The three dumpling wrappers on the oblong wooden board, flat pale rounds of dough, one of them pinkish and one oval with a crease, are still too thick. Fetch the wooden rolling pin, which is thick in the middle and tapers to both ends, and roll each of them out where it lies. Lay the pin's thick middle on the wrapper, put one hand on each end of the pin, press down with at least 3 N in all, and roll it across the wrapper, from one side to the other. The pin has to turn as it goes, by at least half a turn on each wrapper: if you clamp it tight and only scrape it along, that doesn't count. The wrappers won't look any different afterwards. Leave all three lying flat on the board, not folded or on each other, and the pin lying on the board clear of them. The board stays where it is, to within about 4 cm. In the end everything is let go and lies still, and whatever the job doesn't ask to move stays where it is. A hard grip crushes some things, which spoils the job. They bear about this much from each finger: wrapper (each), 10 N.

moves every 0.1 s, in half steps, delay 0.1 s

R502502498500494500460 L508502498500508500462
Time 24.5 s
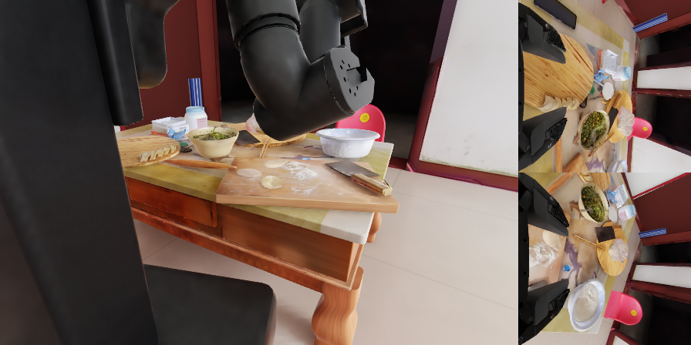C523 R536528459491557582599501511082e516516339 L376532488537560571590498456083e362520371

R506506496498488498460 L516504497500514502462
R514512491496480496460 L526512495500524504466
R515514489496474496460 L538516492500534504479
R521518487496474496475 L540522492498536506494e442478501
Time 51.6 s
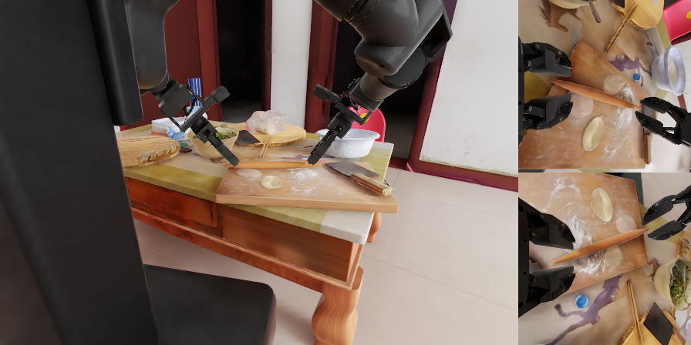C523 R542580458448584517531500595035e555494369 L481580454558578524538500407035e375523405

hold
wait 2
R500512494 L500510500500502500500
R501522488500504500500 L500522498500504500500
R501524488 L496526496
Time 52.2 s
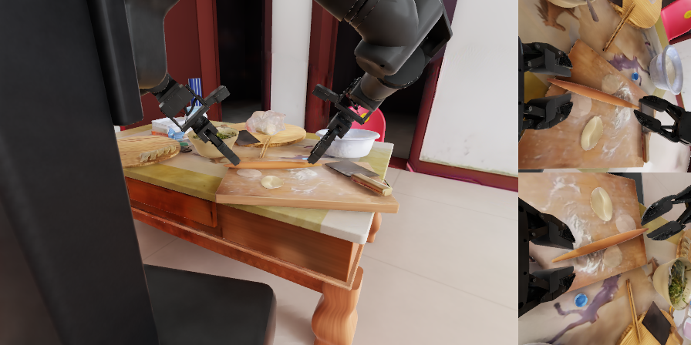C523 R542580458448584518531499595035e555495369 L482580454559577523537500407035e375523406

R499522490 L494522498
R500512496498502500471 L498512500500500500470
R500508498498500500471 L496508498500500500470
R500504498500500500478 L496506498500500502478
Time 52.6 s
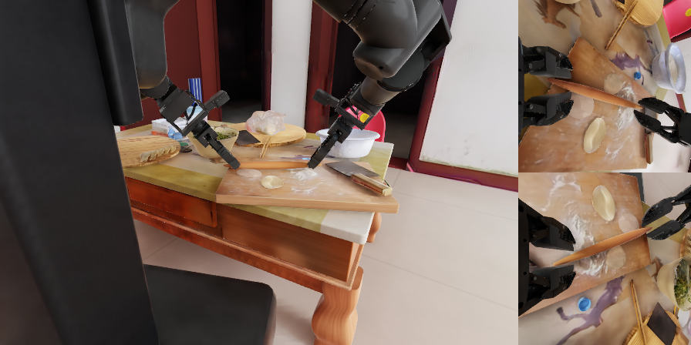C523 R542583457449584518532500595024e554495369 L482582454559577523536500407024e374523406

R498504498500500500488 L494506498498500502487
R498504498500500500488 L496506498498500502487
R498504498500502500488 L494506498500500502487
R500492496 L496494498500502502490
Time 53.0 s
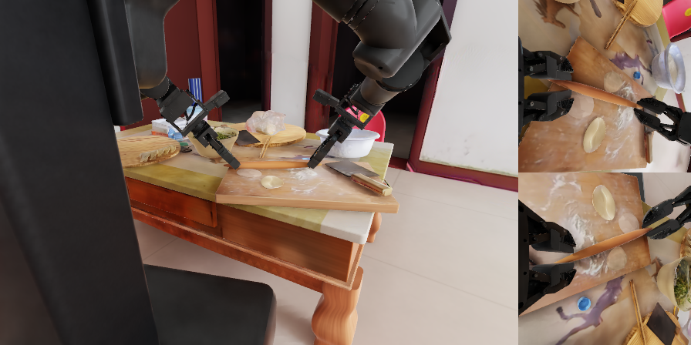C523 R542583457449584518532499595019e554495369 L482582454560577523536500407020e373523406

R500478494500500502490 L496480498500504500490
R501472484500498506490 L500474492500514498490
R502470474502498508490 L501472486502522494490e468484542
R501480454503498510490 L501480476502528494490
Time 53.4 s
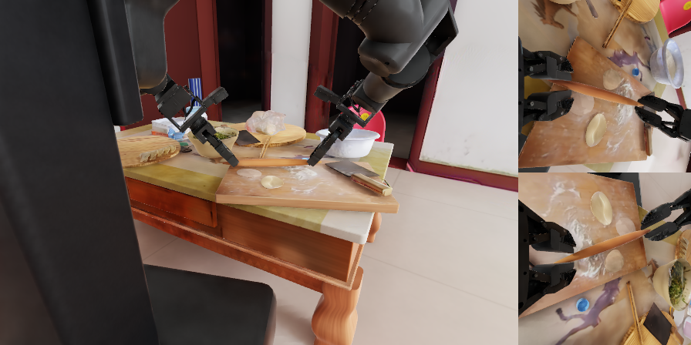C523 R542579454446582518532500595019e555493366 L482579452561577519530500405019e371522409

R501488442505498512490 L500486466502532492490
R502498436505498514490 L504494462502534492490
R500504434503498514490 L504498460502536492490
R501510446503498510490 L504504468502530492490
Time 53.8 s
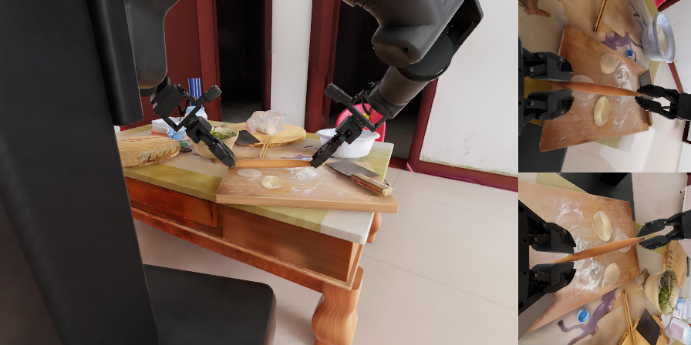C523 R542577443439577519530500595017e557490358 L481578445567574504508499400017e363518416

R500512460502498508490 L503508478502524494490
R501514476502500506490 L505512486502516496490
R501518486502500506490 L504516492502512496490
R500516494 L504514494500508498490
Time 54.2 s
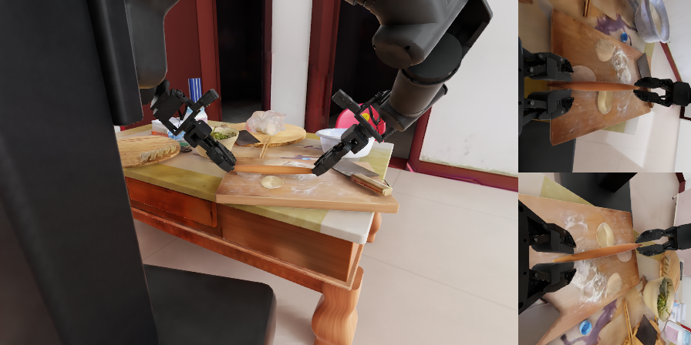C523 R542580435435573520529500596016e556491356 L482580442570571495493500400017e360515420

R500516500 L502512496
R500508502 L504506498
R500506502 L504506498
R500504502500500500514 L504504498500502500514
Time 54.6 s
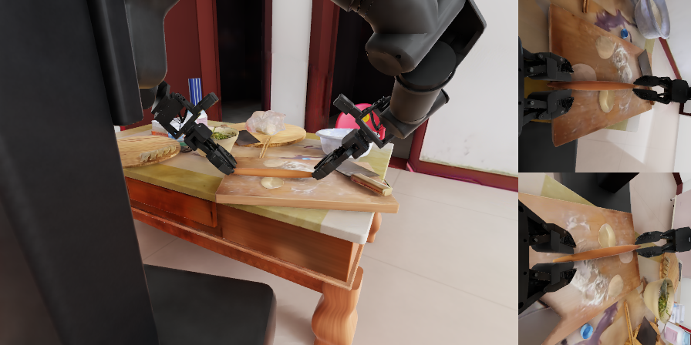C523 R542582435434572520529500596016e555493357 L482582441570571493491500400017e360515421

R498504500500500500511 L502504496500502500510
R498504500500500500509 L502502496500500500508
L504498500
L504496500
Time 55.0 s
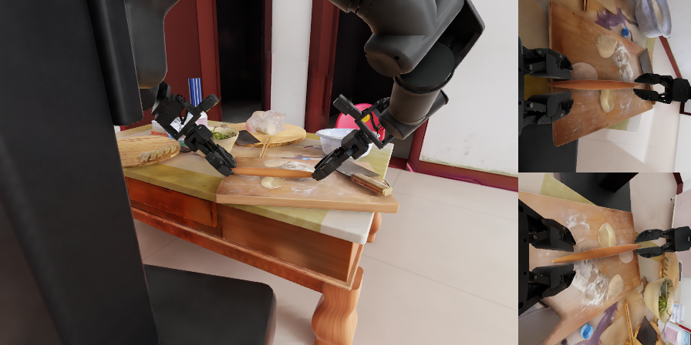C523 R542583435434572520529500596025e554493357 L482583441570571493490500400025e360515421

L504496500
hold
R506482500502504508500 L494480500500500492500
R512464499505506514500 L488462501499500486500
R518474497505506516474 L480476501497500484474
R518492497505506516474 L482492497497500484474
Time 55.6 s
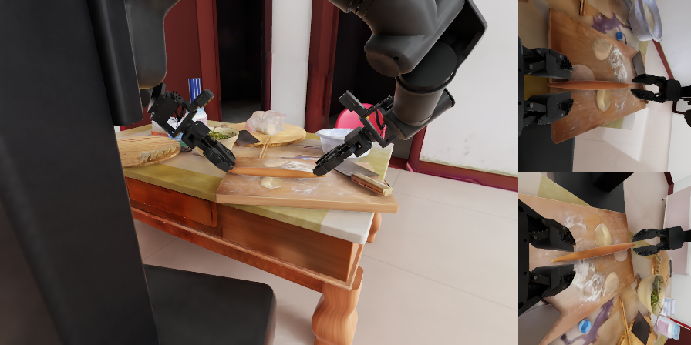C523 R543578435429567523531500595022e554494357 L481578441575566493490501401022e357514420

R512502501503506510481 L484506497498500492482
R510506501502504506500 L488510499498500496500
R508504502502504506500 L492508500498500494500
R508508502502504508500 L488512499498500494500
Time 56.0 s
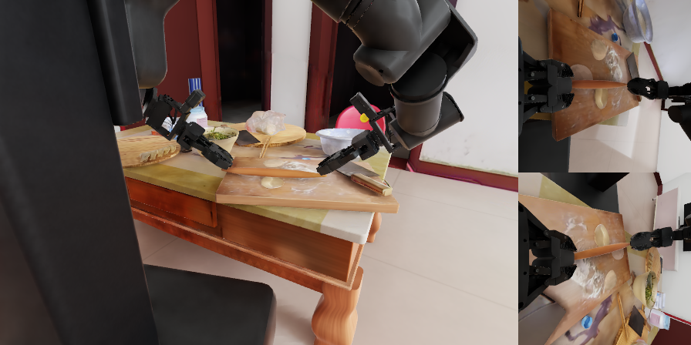C523 R545579434426561527534500594000e552497360 L479578441579560492490501401000e352513417

R508506502502504508500 L486514499498500492500
R506504502502504506500 L490508499e493504484
R504504502 L492512500
R502506502 L498510500
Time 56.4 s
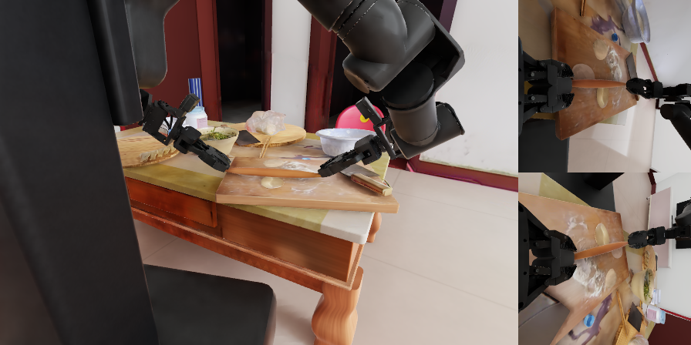C523 R546580434423557529536500593000e550500364 L477579441582557491489500401000e351513415

R500504500 L500506500
L498504498
L498506498
L498506498
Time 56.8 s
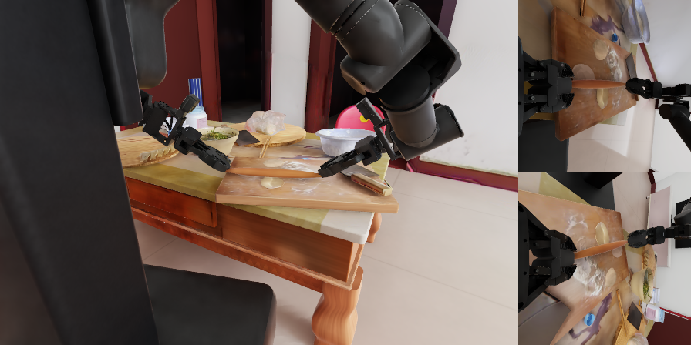C523 R546580435423557530536499593000e549501365 L478580441582557491489500401000e351514415

L498504500
L496504500
L496504500
L498504500
hold
R500504496 L498502496
R500504494 L498502494
R499504486 L497502486
R497504480 L495502478
R496504466 L494504466
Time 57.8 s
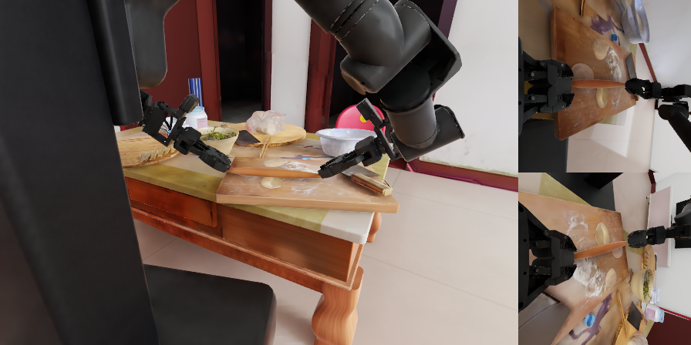C523 R546580434423557530536499593000e549501364 L478579440582556492490500401000e351514414

R496504458 L493504456
R495504452 L493504450
R495504450 L491506446
R495504448 L491508444
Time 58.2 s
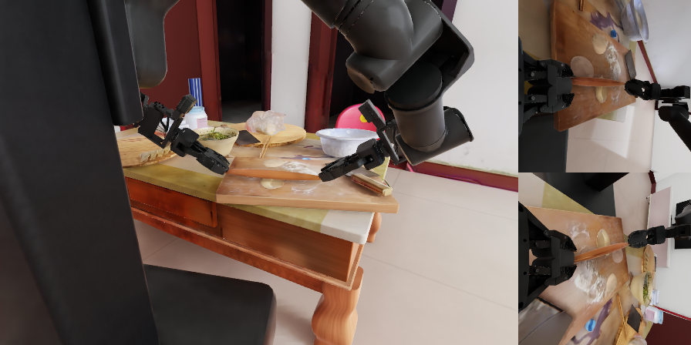C523 R545580427424556531536498593000e550500359 L477579434582556493490501400000e348514411

R495504450 L491506446
R495504450 L491506444
R495506448 L493506444
R493506448 L493506446
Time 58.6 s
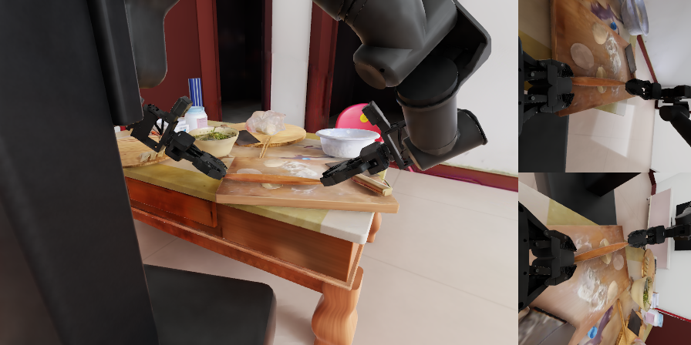C523 R545580419424556531536498593000e550497352 L476579426582556493490501400000e346514407

R493506448 L491506448e490502471
R496506460 L491508454e492502472
R496504472 L492506468
R497504480 L493506480
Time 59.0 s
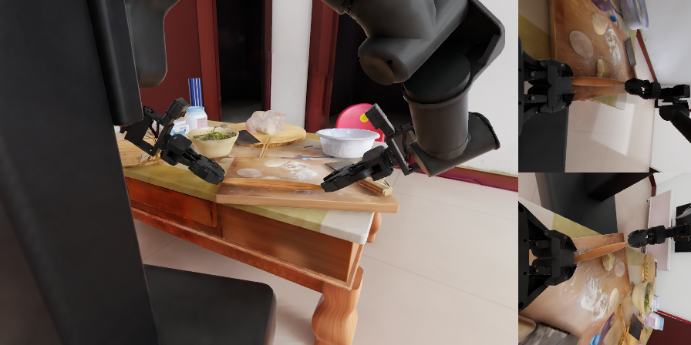C523 R544580412424557531536498593000e550496348 L476579418582556492490501401000e345514403

R499504486 L493506486
R500488492 L494494492
R500474492 L496482494
R494482502496496492536 L506486502500500508536
